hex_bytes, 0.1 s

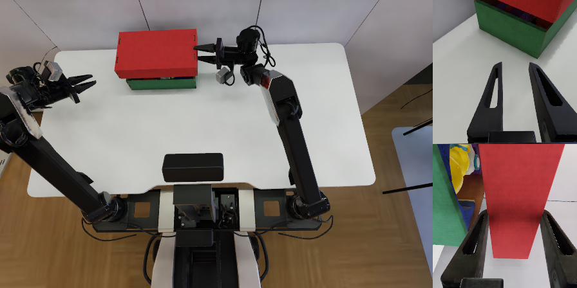R -62 696 562, -99 4 11, -4 -100 0, 48. L -439 718 469, 74 30 60, 63 0 -78, 27. Camera 820, 0 95 31, 100 0 0

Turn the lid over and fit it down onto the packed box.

7F27D980C8007F07E4F53800800800800800800B4A
